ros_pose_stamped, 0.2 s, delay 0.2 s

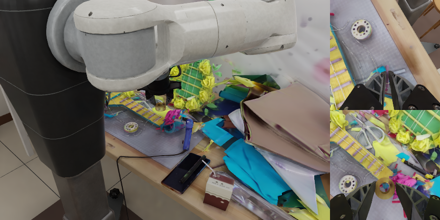R 335 4 118, 32 19 -93, 61 -79 5, 36. L 259 227 73, -12 -23 -97, -88 48 -1, 4. Camera -249 -491 579, 65 53 -54, 63 -78 0
right_pose: {position: {x: 0.3355, y: 0.0038, z: 0.1183}, orientation: {x: -0.927, y: -0.323, z: -0.186, w: 0.040}}
right_gripper: {position: 0.0362}
left_pose: {position: {x: 0.2589, y: 0.2271, z: 0.0732}, orientation: {x: 0.504, y: -0.854, z: 0.068, w: 0.110}}
left_gripper: {position: 0.0038}

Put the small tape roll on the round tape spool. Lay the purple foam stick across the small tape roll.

right_pose: {position: {x: 0.2692, y: 0.0655, z: 0.0694}, orientation: {x: -0.902, y: -0.386, z: -0.185, w: 0.055}}
right_gripper: {position: 0.0237}
left_pose: {position: {x: 0.2607, y: 0.2498, z: 0.0734}, orientation: {x: 0.524, y: -0.842, z: 0.066, w: 0.109}}
left_gripper: {position: 0.0000}
